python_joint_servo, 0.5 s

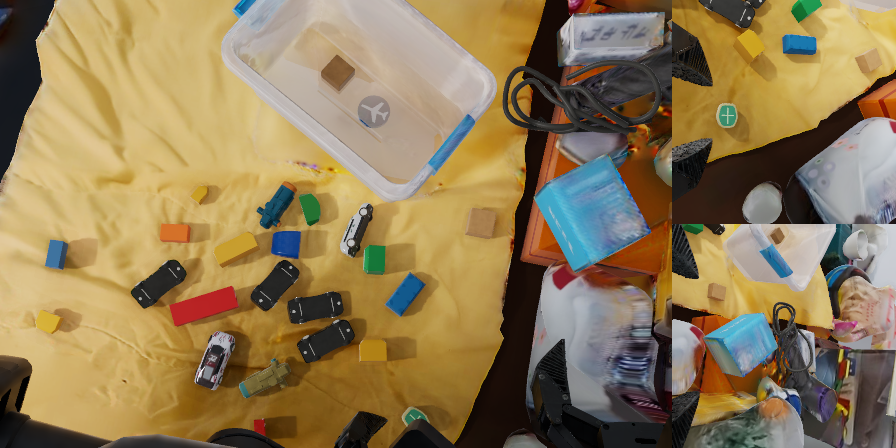R joints 60 -10 -4 -143 -6 25 4, 261 -230 226, 79 12 -60, 16 -99 1, 95. L joints -15 25 -94 -108 65 19 71, 115 -76 69, 41 -23 -88, -48 -88 0, 50. Camera 165 6 993, 18 4 -98, 21 -98 0
right.servo_j([1.040, -0.178, -0.069, -2.504, -0.109, 0.438, 0.062])
right.gripper.move(0.095)
left.servo_j([-0.257, 0.429, -1.643, -1.880, 1.137, 0.329, 1.236])
left.gripper.move(0.050)

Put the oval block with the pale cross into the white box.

left.servo_j([-0.234, 0.415, -1.626, -1.855, 1.114, 0.338, 1.218])
